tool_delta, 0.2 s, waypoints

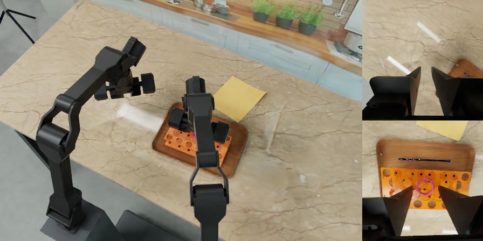R 60 957 531, 7 98 20, 94 0 -35, 54. L -178 899 642, -5 97 25, 98 1 18, 22. Camera 1036, 0 86 52, 100 0 0

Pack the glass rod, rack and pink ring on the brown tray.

R496502471500500500499 L500500500500500500501
